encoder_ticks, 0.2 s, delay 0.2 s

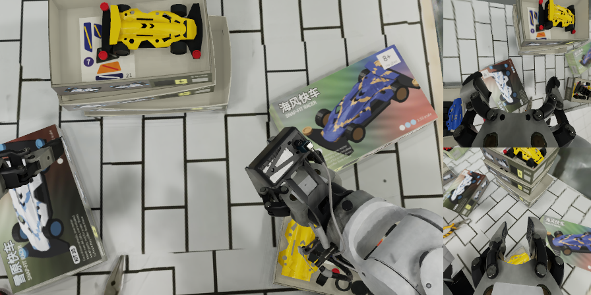R joints -95 -73 71 -122 -73 -19 47, 373 -35 151, 59 61 -52, 71 -71 -3, 40. L joints 98 -58 -97 -126 43 14 -65, 398 286 186, 63 -22 -74, -5 -97 24, 120. Camera 213 25 940, 22 -1 -97, -4 -100 0
962,1217,2856,661,1212,1837,2583,40,3161,1391,945,612,2538,2206,1312,120

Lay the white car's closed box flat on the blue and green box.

996,1209,2788,718,1195,1782,2544,13,3180,1386,907,634,2490,2198,1291,120
